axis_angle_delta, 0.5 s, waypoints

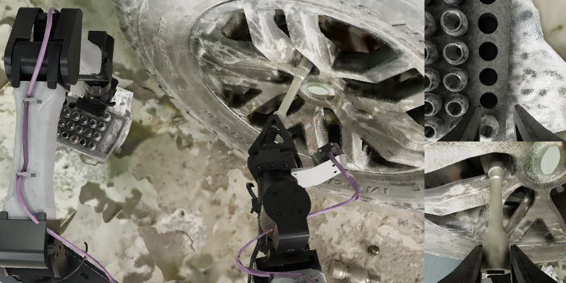R 358 36 461, 85 49 -17, 2 -36 -93, 21. L 342 481 60, -4 25 -97, 98 21 1, 26. Camera 68 -33 1138, 30 19 -93, 54 -84 0

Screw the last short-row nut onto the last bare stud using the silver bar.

right position: -1.0 0.1 -0.3; rotation: -1.00 -0.04 -0.02 5.8; gripper: 0.0
left position: -0.3 -1.3 -1.7; rotation: -0.05 0.02 -1.00 0.4; gripper: 2.5
